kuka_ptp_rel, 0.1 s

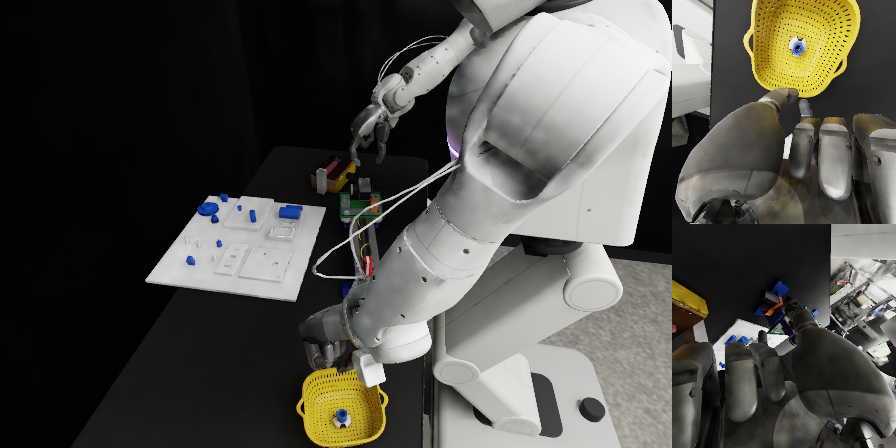R joints 95 -80 -27 105 -97 3 10, 357 -242 140, -15 36 -92, -98 -21 8, 48, tips -52 -67 200, -48 -124 200, -24 -78 97, -5 -82 91, 16 -87 80. L joints 126 -64 -90 97 -106 -30 -7, 327 436 112, 4 17 -98, 97 -25 -1, 10, tips -41 85 192, -41 100 191, -25 77 99, -5 79 94, 14 83 85. Camera 247 833 733, 15 -78 -61, -98 -19 0

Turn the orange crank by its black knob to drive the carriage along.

R: GRIP(49.8)
L: PTP_REL {A1 4.09, A2 0.59, A3 -1.62, A4 3.17, A5 0.51, A6 2.28, A7 -0.89}
L: GRIP(29.9)
L: SET_thumb({thumb_x -1.6, thumb_y -3.2, thumb_z 1.4})
L: SET_index({index_x -1.3, index_y 4.1, index_z 1.7})
